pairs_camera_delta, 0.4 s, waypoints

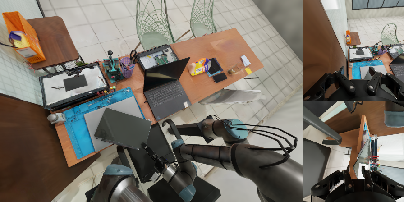R -41 282 640, -70 -49 52, -15 -61 -78, 46. L -334 70 172, -41 -27 87, 90 -29 33, 88. Camera 716, 22 -28 -93

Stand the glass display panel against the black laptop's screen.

R: position x=+10 y=-76 z=+27 rotation rx=+2.9 ry=-3.5 rz=-10.6 grip=+1
